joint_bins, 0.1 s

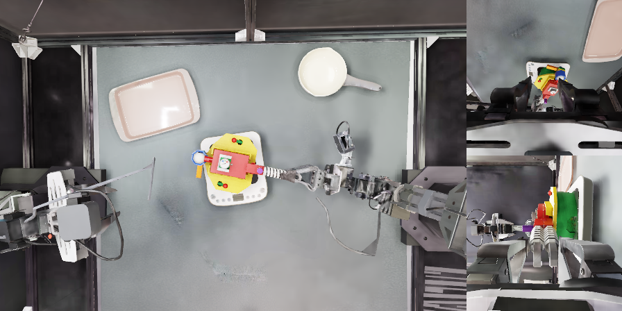R joints -16 27 65 -5 -91 91, 85 -78 100, 18 98 -3, -1 -3 -100, 39. L joints 9 -50 48 2 59 -3, 44 254 237, 8 -50 -86, 99 17 -1, 36. Camera 149 -1 773, -3 6 -100, 0 -100 -6

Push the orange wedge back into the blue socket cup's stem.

128 128 128 128 128 128 0 128 128 128 128 128 128 169
